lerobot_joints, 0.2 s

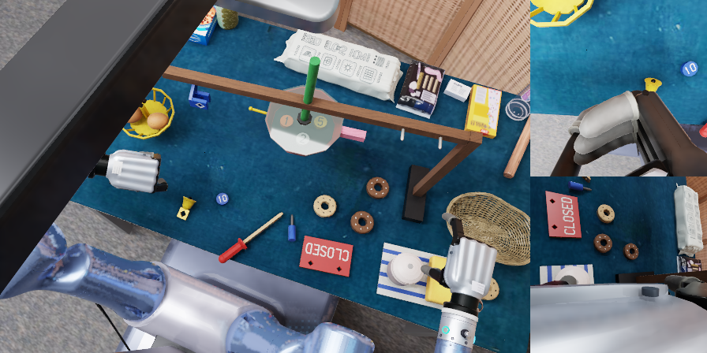R joints 0 -56 2 -106 -93 90 3, 305 -392 225, 40 50 -77, 88 2 47, 99, tips -22 47 137, -29 165 135, -29 83 76, -47 87 73, -63 88 64. L joints -37 -49 15 -97 136 71 24, 240 246 149, 9 3 -100, 9 -100 -3, 36, tips 32 81 134, 38 136 133, 36 85 76, 53 87 71, 70 91 66. Camera 21 -129 1083, 32 13 -94, 36 -93 0
{"right_j1.pos": -0.4, "right_j2.pos": -55.6, "right_j3.pos": 2.3, "right_j4.pos": -105.5, "right_j5.pos": -92.8, "right_j6.pos": 89.7, "right_j7.pos": 2.8, "right_grip.pos": 100, "right_thumb_x.pos": -22.1, "right_thumb_y.pos": 47.3, "right_thumb_z.pos": 136.9, "right_index_x.pos": -28.6, "right_index_y.pos": 165.2, "right_index_z.pos": 134.7, "right_middle_x.pos": -29.3, "right_middle_y.pos": 83.3, "right_middle_z.pos": 76.2, "right_ring_x.pos": -47.1, "right_ring_y.pos": 86.6, "right_ring_z.pos": 73.0, "right_little_x.pos": -63.5, "right_little_y.pos": 88.0, "right_little_z.pos": 64.1, "left_j1.pos": -37.1, "left_j2.pos": -49.2, "left_j3.pos": 14.6, "left_j4.pos": -97.0, "left_j5.pos": 136.4, "left_j6.pos": 71.4, "left_j7.pos": 24.0, "left_grip.pos": 37, "left_thumb_x.pos": 32.5, "left_thumb_y.pos": 80.9, "left_thumb_z.pos": 134.3, "left_index_x.pos": 37.9, "left_index_y.pos": 136.0, "left_index_z.pos": 132.6, "left_middle_x.pos": 35.9, "left_middle_y.pos": 84.7, "left_middle_z.pos": 76.5, "left_ring_x.pos": 52.9, "left_ring_y.pos": 86.7, "left_ring_z.pos": 71.2, "left_little_x.pos": 70.5, "left_little_y.pos": 91.1, "left_little_z.pos": 65.5}

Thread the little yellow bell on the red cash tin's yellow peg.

{"right_j1.pos": -0.4, "right_j2.pos": -55.6, "right_j3.pos": 2.3, "right_j4.pos": -105.5, "right_j5.pos": -92.8, "right_j6.pos": 89.7, "right_j7.pos": 2.8, "right_grip.pos": 100, "right_thumb_x.pos": -22.1, "right_thumb_y.pos": 47.2, "right_thumb_z.pos": 136.9, "right_index_x.pos": -28.6, "right_index_y.pos": 165.2, "right_index_z.pos": 134.7, "right_middle_x.pos": -29.3, "right_middle_y.pos": 83.3, "right_middle_z.pos": 76.2, "right_ring_x.pos": -47.1, "right_ring_y.pos": 86.6, "right_ring_z.pos": 73.0, "right_little_x.pos": -63.5, "right_little_y.pos": 88.0, "right_little_z.pos": 64.1, "left_j1.pos": -38.4, "left_j2.pos": -52.8, "left_j3.pos": 14.8, "left_j4.pos": -98.0, "left_j5.pos": 134.7, "left_j6.pos": 66.9, "left_j7.pos": 22.5, "left_grip.pos": 45, "left_thumb_x.pos": 32.5, "left_thumb_y.pos": 80.9, "left_thumb_z.pos": 134.3, "left_index_x.pos": 37.9, "left_index_y.pos": 135.9, "left_index_z.pos": 132.6, "left_middle_x.pos": 35.9, "left_middle_y.pos": 84.7, "left_middle_z.pos": 76.5, "left_ring_x.pos": 52.9, "left_ring_y.pos": 86.7, "left_ring_z.pos": 71.2, "left_little_x.pos": 70.5, "left_little_y.pos": 91.1, "left_little_z.pos": 65.5}
